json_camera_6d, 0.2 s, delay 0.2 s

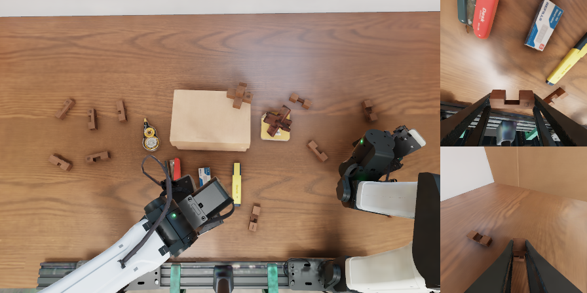R 442 -13 658, 80 -39 46, 53 82 -23, 18. L -46 174 624, 15 23 96, 89 -45 -3, 61. Camera 705, -1 -25 -97
{"right": {"position": [0.442, -0.013, 0.658], "rotation": [0.286, -0.426, -0.858, 0.528, 0.818, -0.229], "gripper": 0.018}, "left": {"position": [-0.046, 0.174, 0.624], "rotation": [-0.428, -0.863, 0.269, 0.892, -0.451, -0.030], "gripper": 0.061}}

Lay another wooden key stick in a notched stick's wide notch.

{"right": {"position": [0.444, -0.008, 0.671], "rotation": [0.292, -0.422, -0.858, 0.510, 0.828, -0.233], "gripper": 0.000}, "left": {"position": [-0.046, 0.174, 0.624], "rotation": [-0.429, -0.862, 0.270, 0.891, -0.453, -0.031], "gripper": 0.020}}
